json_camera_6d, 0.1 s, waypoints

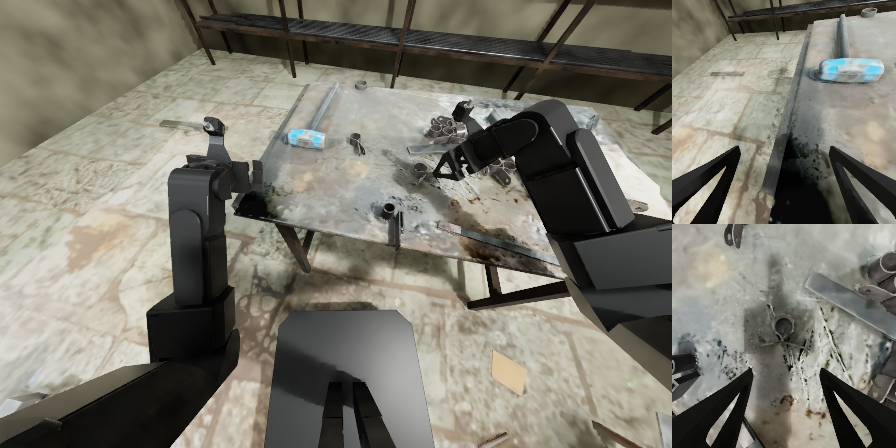R 282 -144 472, -24 11 97, 84 -48 26, 76. L -240 -136 464, -8 -44 89, 99 6 12, 99. Base. Camera 420, -1 -49 -87
{"right": {"position": [0.282, -0.144, 0.472], "rotation": [-0.495, -0.869, -0.027, 0.836, -0.484, 0.258], "gripper": 0.076}, "left": {"position": [-0.240, -0.136, 0.464], "rotation": [0.102, -0.896, -0.433, 0.991, 0.055, 0.120], "gripper": 0.099}, "base": [0.000, 0.000, 0.000]}

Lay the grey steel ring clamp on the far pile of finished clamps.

{"right": {"position": [0.282, -0.143, 0.472], "rotation": [-0.494, -0.869, -0.025, 0.836, -0.483, 0.259], "gripper": 0.076}, "left": {"position": [-0.240, -0.136, 0.464], "rotation": [0.106, -0.893, -0.437, 0.990, 0.054, 0.130], "gripper": 0.099}, "base": [0.025, 0.000, 0.018]}
